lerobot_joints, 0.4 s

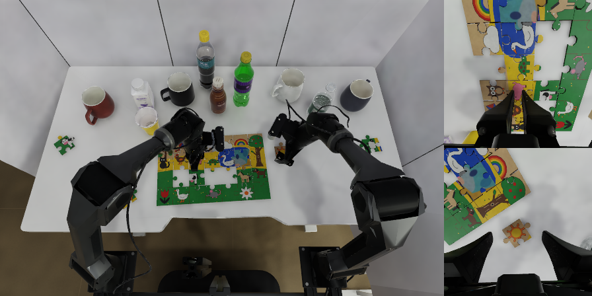R joints 7 102 -63 13 45 -61, 347 -219 41, 13 20 -97, 88 -48 2, 95. L joints -37 117 -87 2 63 50, 324 64 31, -1 -1 -100, -100 -3 1, 13. Camera 0 -8 850, 39 -1 -92, -1 -100 0
{"right_j1.pos": 7.5, "right_j2.pos": 102.5, "right_j3.pos": -63.0, "right_j4.pos": 13.1, "right_j5.pos": 45.5, "right_j6.pos": -61.3, "right_grip.pos": 95, "left_j1.pos": -37.2, "left_j2.pos": 117.1, "left_j3.pos": -87.3, "left_j4.pos": 1.8, "left_j5.pos": 63.3, "left_j6.pos": 50.5, "left_grip.pos": 13}

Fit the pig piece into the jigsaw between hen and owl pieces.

{"right_j1.pos": 6.7, "right_j2.pos": 106.6, "right_j3.pos": -67.7, "right_j4.pos": 13.7, "right_j5.pos": 52.3, "right_j6.pos": -82.7, "right_grip.pos": 96, "left_j1.pos": -37.5, "left_j2.pos": 118.8, "left_j3.pos": -87.4, "left_j4.pos": 2.2, "left_j5.pos": 61.5, "left_j6.pos": 49.9, "left_grip.pos": 11}
